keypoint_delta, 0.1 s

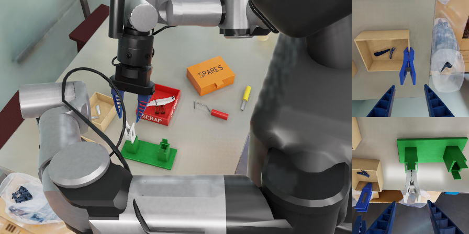R -128 774 541, -14 86 -48, 96 1 -27, 45. L -302 794 439, -22 97 11, -42 0 -91, 41. Camera 937, 0 82 57, 100 0 0

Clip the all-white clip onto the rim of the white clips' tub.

R498512494507501499498500501 L500500500498500496501500504
